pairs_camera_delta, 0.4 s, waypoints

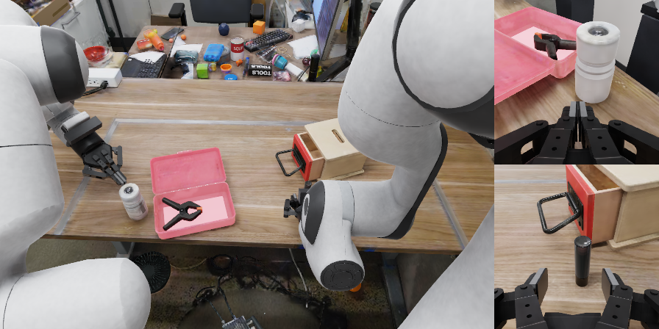R 154 91 821, 1 -27 96, 100 2 0, 52. L -351 40 873, 67 74 4, -62 58 -53, 1. Camera 734, 0 -67 -74

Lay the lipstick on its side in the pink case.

R: position x=+8 y=-10 z=+34 rotation rx=-0.5 ry=+0.4 rz=+0.1 grip=+1 | L: position x=+0 y=+0 z=+0 grip=-1
